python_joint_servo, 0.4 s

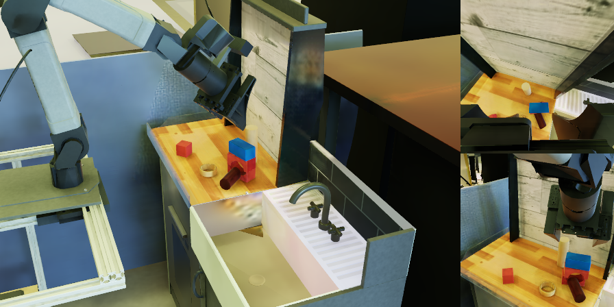R joints -6 79 49 -15 -16 -17, 353 1 241, 70 21 -68, 30 -95 2, 73. Camera -40 -1031 761, 31 82 -48, 93 -36 0
arm.servo_j([-0.097, 1.385, 0.848, -0.257, -0.281, -0.295])
arm.gripper.move(0.073)

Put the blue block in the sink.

arm.servo_j([-0.106, 1.412, 0.814, -0.257, -0.291, -0.311])
